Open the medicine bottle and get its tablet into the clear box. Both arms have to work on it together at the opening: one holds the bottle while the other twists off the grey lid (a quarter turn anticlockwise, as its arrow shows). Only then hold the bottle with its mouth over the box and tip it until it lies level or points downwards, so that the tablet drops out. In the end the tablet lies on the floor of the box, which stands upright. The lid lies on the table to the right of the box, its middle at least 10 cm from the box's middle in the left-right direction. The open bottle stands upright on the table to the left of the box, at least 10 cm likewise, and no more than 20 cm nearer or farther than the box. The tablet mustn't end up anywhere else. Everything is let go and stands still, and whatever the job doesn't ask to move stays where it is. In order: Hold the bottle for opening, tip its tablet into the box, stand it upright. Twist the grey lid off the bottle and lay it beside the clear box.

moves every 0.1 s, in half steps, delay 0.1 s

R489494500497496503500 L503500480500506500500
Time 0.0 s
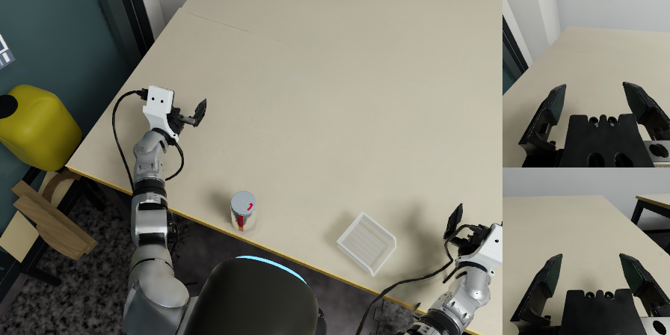C562 R621685322544510589590501456082e567671252 L467680391537513592593489464082e456667303

R481488501493492505500 L506502459503514501500
R469478503488486509500 L513494437504522500500
R465470503486486509500 L518486429507526497500
R462470501487484511500 L517484427507526497500
R460472502485484512500 L517482425507526497500
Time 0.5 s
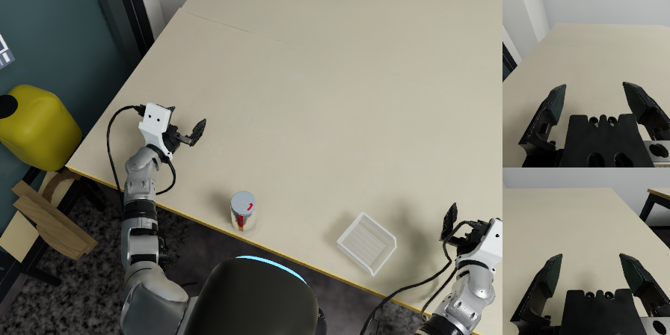C562 R615681322534521592594502465082e568671248 L469683376552513585586491449082e451674292

R460474500485484512500 L516486423507528497500
R460476500485484512500 L514488422507526497500
R459476498486484514500 L512490423508526499500
R461476498484484515500 L511490421508526499500
R460472500485484512500 L512492423508526499500
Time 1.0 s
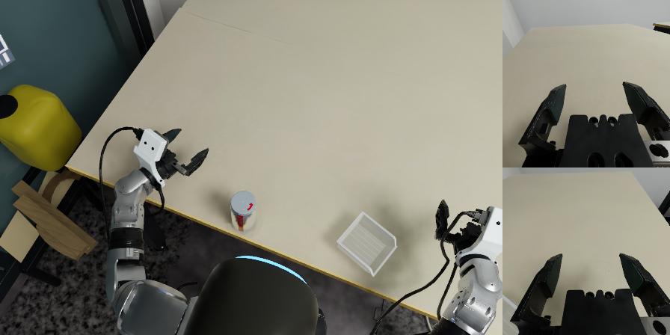C562 R607676322521533592597506475082e571668247 L472683360567511573574493433082e446678281

R460472500485484512500 L512492423508524499500
R459474498485484512500 L511494421506524500500
R461474498486484514500 L509496422506524500500
R461474498486484514500 L512496423506524500500
R461474498486484514500 L514498422506524500500
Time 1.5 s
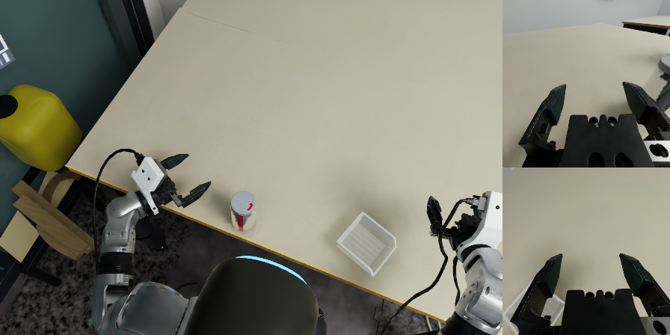C562 R598670323507544589599511487082e574662249 L476683342581509558558496419082e442678270

R461476498485484512500 L514498422506524500500
R464478496485486512500 L516500428506520500500
R469480497485488512500 L515502437504516499500
R473484495489490511500 L514504446502512499500
R479490495491492510500 L509506456501510502500
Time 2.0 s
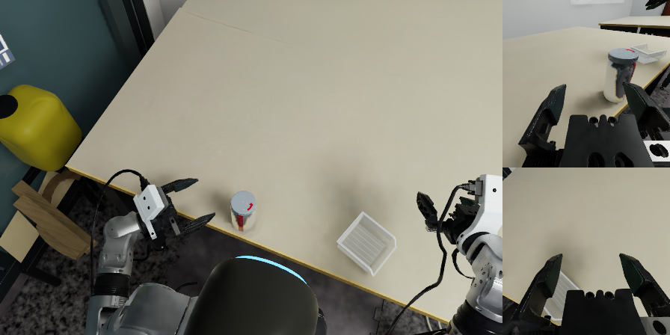C562 R590664323494553584599517497082e577656252 L481684327589507544545499411082e441678262

R483490496492494507500 L506506464501508502500
R493490498496496506500 L500506477
R495492498496498506500 L499506481
R497492497498498505500 L499508481
R495490498498498505500e509480495 L501508480
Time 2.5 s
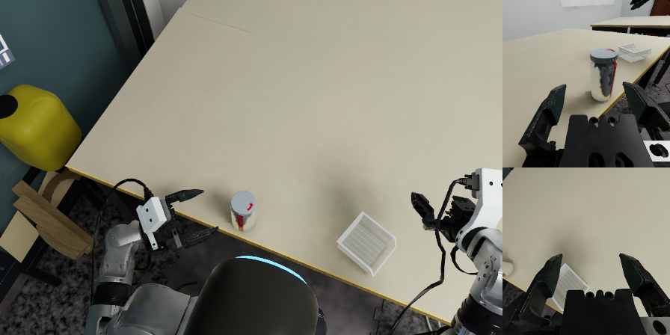C562 R587663323488557582598520500082e578653254 L483684321591507540540500408082e441677258

R496490500e508480493 L500508483
R493488503498498507500 L500508483
R491488504498496507500 L500508483
R497490499 L499508485
R501494497 L496508491
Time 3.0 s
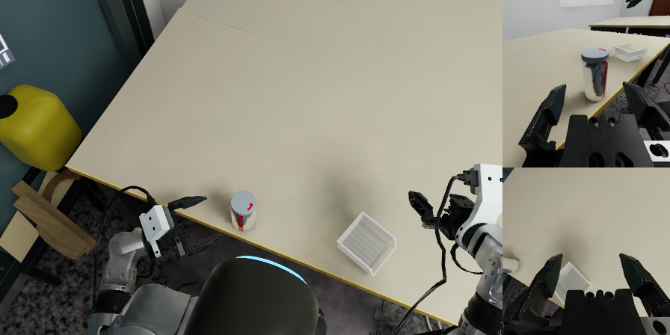C562 R585662322485559579598521502082e579650253 L485684318591506540540501408082e442677255

R502494499 L494506496
R504492499 L492506496
R504492500 L492508496
R504492500 L490508497
R504492500 L493506498
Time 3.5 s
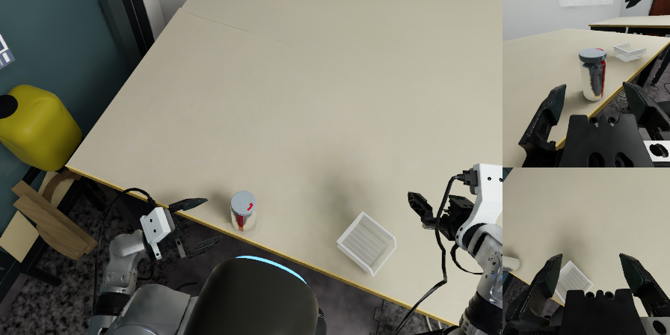C562 R585662322485559579598522502082e579650253 L485684318591507540540500408082e442677254

R502494499 L494504500
R500496500 L496502501
hold
hold
hold
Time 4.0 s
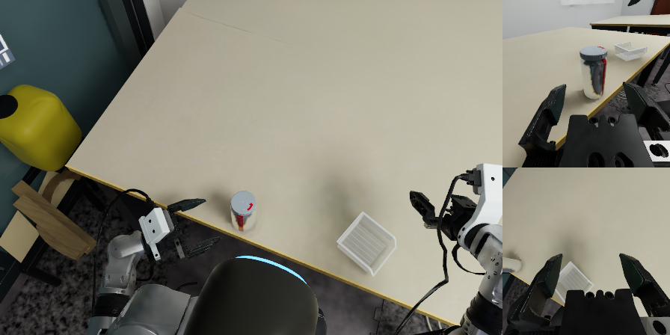C562 R586662322485558580597523502082e579650253 L484685318591507541541500409082e443678254

hold
L517510506
L535518513
L559524521
L570526523
L570522521498504501489
L560518518498504501489
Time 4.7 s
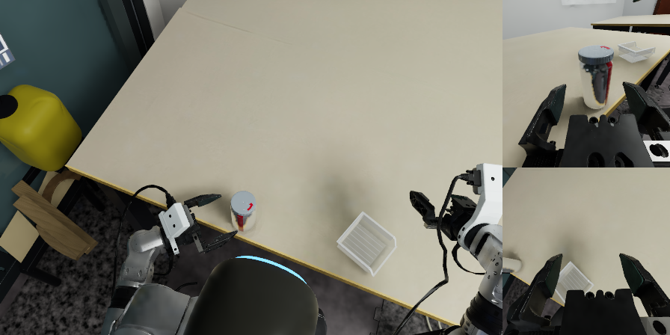C562 R585662322485558580597523502082e579649253 L495688323591507542542500409077e447681258

Re505490490 L545510513498502501493
Re506488487 L537506507
L525502503
R502506499 L520498501
R506502498 L513498500502504499460
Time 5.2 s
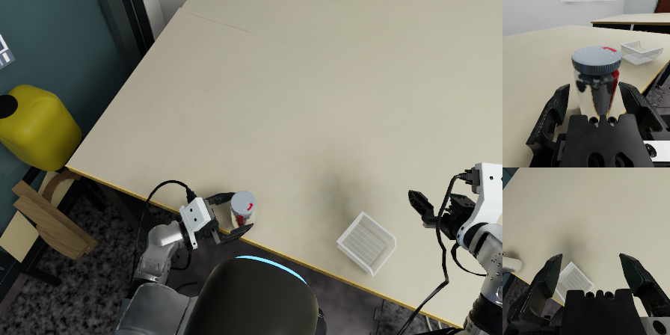C562 R585661323484558580597523503082e580648252 L501690325590508542542500409063e450683262

R506502498 L510496498502504499460
R503502497 L510496498502502499460
L508496499502502499460
L509496496502502499460
L506496498501502497460
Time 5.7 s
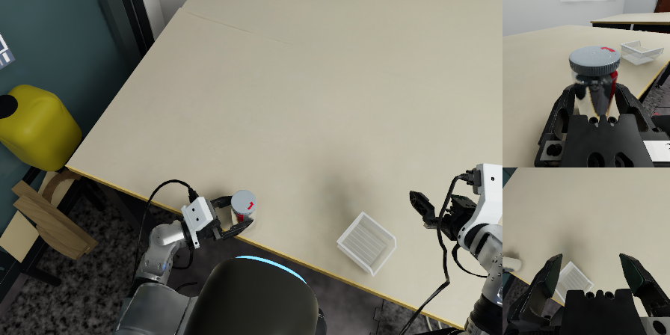C562 R585662322485558580597523502082e580648252 L502690325591508541541500409053e451683262

R491498504498498501500 L514482503502500499490
R479494508495494504500 L521470511504500500490
R463490514489490506500 L538460522514492508490
R449490519486486509500 L550460530521486516490
R443494519483484511500e496466534 L560466535529480519490
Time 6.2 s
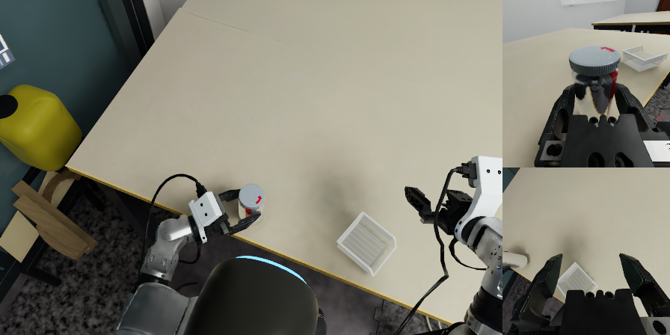C562 R579658325478561576596526507082e579644257 L509683330588508547546511412053e454684266

R444498517481484511500e493462533 L563474538531478520490
R442500515482484513500 L563482538532478522490
R441502518482484513500 L563482538533478524490
R441502520481484511500 L565486537533476524490
R443500519480484510500 L566488539533476524490
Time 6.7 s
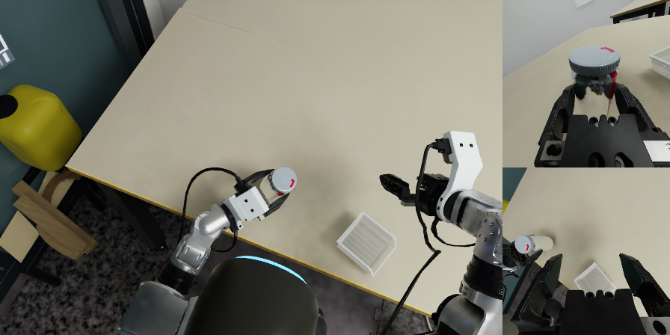C562 R567657330464566566592535515082e577638265 L522678338578507562556536425053e461686273

R448506520482484509500e477460536 L566492539533476524490
R453508518482486509500e478462532 L560494535530478523490
R464508513488490507500 L543498522522486518490
R471508513489492506500 L535498519518488514490
R473506512493492505500 L533494520518488513490
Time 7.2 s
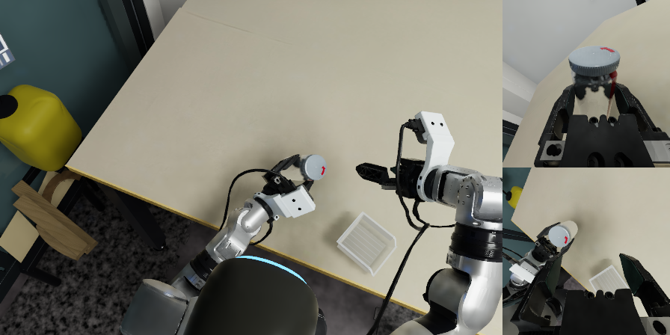C562 R558657333454570555588543519082e572632272 L533677345567505574559557443053e471685280

R475504514493492503500 L534492517517490511490
R480502510494494502500 L528494513514492510490
R485500510496496501500 L523494511514494508490
R486500508496496501500 L521492509511494507490
R486500509 L520490507510496505490
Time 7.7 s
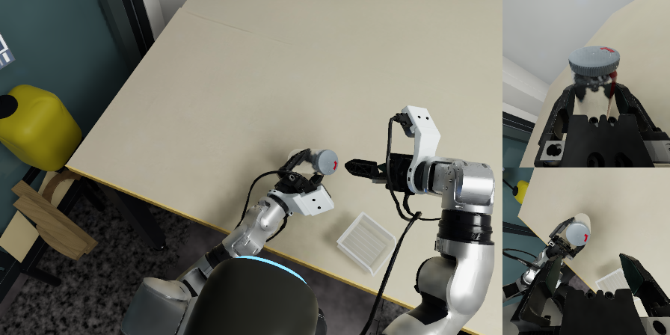C562 R554658335450571550586547521082e569630276 L538677349562503578558566452053e476684283

R488500509497496499500 L520488507510496505490
R486500508498496501500e486482509 L520488507510496505490
R488500507497496499500 L519488506510496503490
R489498504 L514490503507498502490
R494498502 L511490500
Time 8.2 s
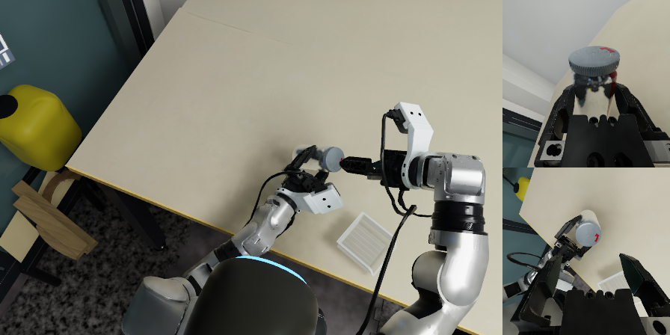C562 R552659336449572547586547522082e567628277 L541677350559501580557570457053e479683285

R494496502 L508486499
R493494503 L508486499
R493494503 L508486499
R496496501 L508486499
L506490498
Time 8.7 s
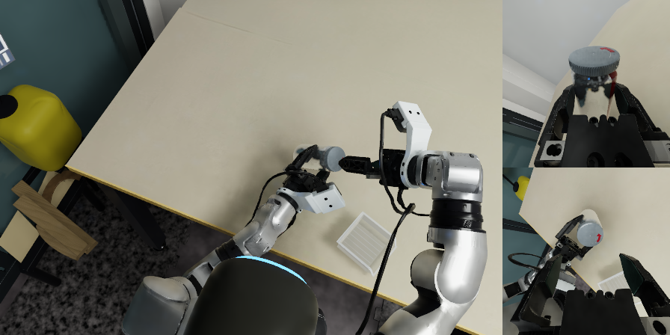C562 R552659336449572547586547522082e567627278 L541676351559501580557570457053e479682285

L504494499
L502496499
L502496499
hold
hold
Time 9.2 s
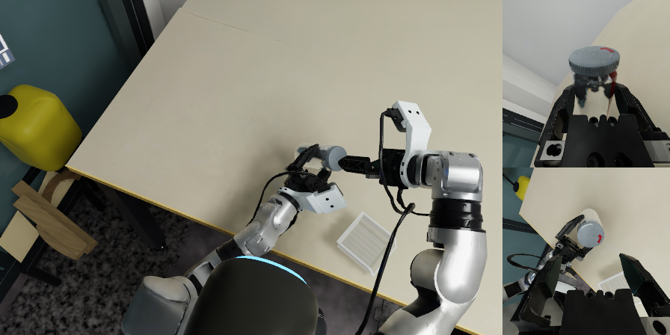C562 R551659337448572547585547522082e566628279 L542675350560500580557570458053e479682285

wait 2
R493510509
R486520518
R481532529
R484542532
R489542528499504498486
R491538522499504498486
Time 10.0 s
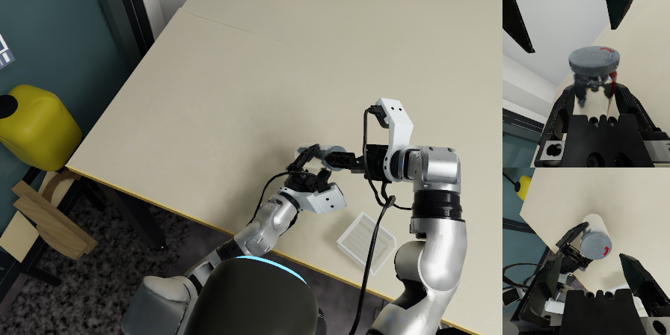C562 R545664342447571547585548524075e561629282 L542675350560500580557570458053e479682285

R496530517499502498491
R498526511
R505518507
R504510505
R506508500499502496460
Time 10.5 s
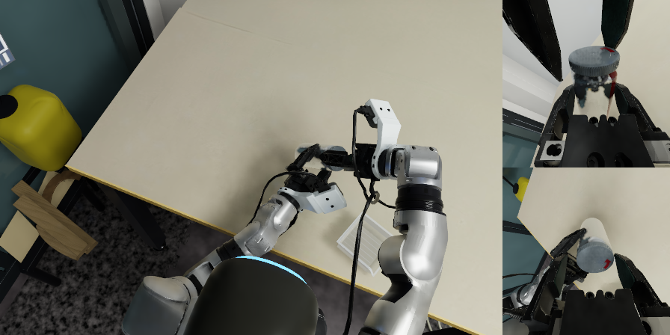C562 R544669345447571547585548523059e558631285 L542675350560500580557570458053e479682285

R506504500499502496460
R502502499499500498460
R499504498500500500460
R499502498499498498460
R499502498500498500460
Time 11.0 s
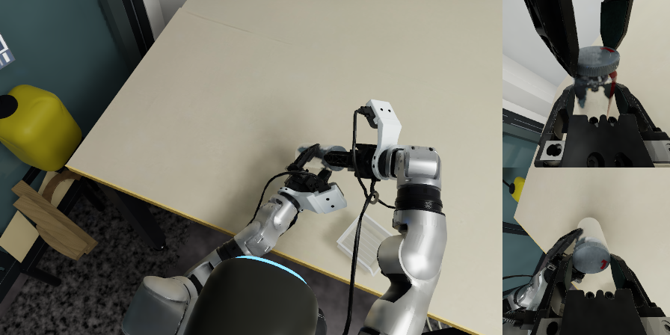C562 R544669345448571547585547523050e559632284 L542675350560499580557570458053e479682285

R501502497517474483490
R499502498536448465490
R498502501555424447490
R498502501563414440490 L496502501
R498502501568408436490
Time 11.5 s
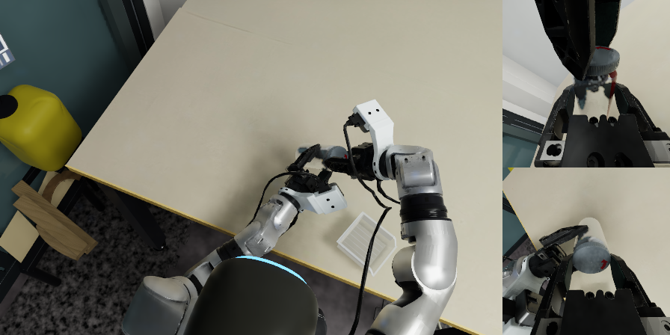C562 R544669345448572547572508569050e564634281 L542675350560500580557570458053e479682285

R498500501570406435490
R499500503568408436490
R500498500567410439490
R502498499559420446490
R504498499553430452490
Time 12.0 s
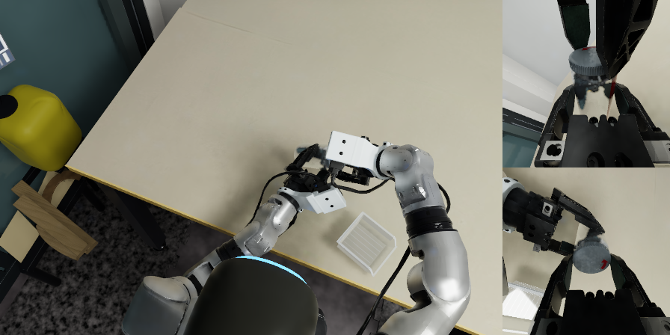C562 R544669345449572546511452587050e568636278 L541675350559500580557570458053e479682285

R507496497533458473490
R511492494515482490490
R520476486
R530464478
R522470483
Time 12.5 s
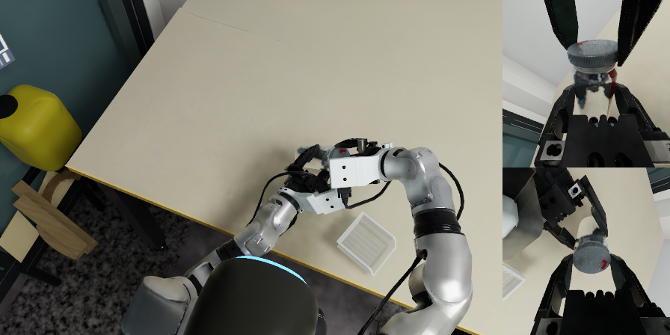C562 R548667342450574546488442581050e569635277 L542675350560499580557570458053e479682285

R502476495
R494484502
R500484504
R501484504504502505490
R502484506504502505490
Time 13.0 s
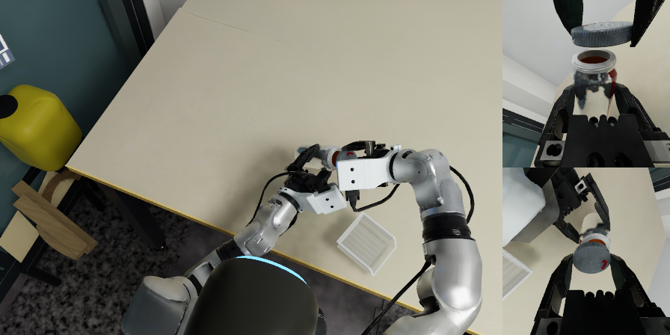C562 R548666341449573545488442580050e570635275 L542675350560499580557570458053e479682285

R500490504
R501494504
hold
hold
hold
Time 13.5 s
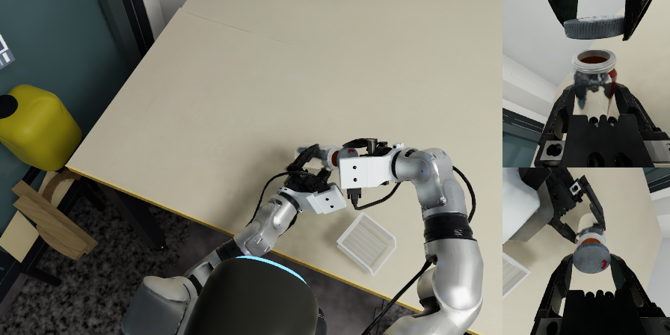C562 R548664341449572547489441580050e571634274 L542675350560500580557570458053e479682285

hold
R511498489495506498490
R524494478490510495490
R540498459483518494490
R551504447478522493490
R541508455481518494490
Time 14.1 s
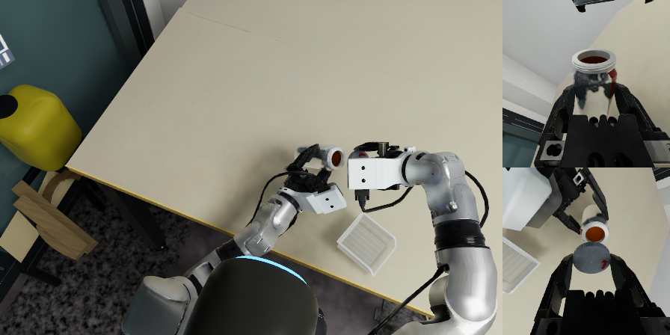C562 R556663336456577547497447585050e574632270 L542675350560500580557570458053e479682285

R538516454480518493490 L505502496501504504490
R547520450478520491490 L508504493502508510490
R545518455480520493490 L510504492504508509490
R543522456481518494490 L512502487506514515490
R550526451478522493490 L515504484505518519490
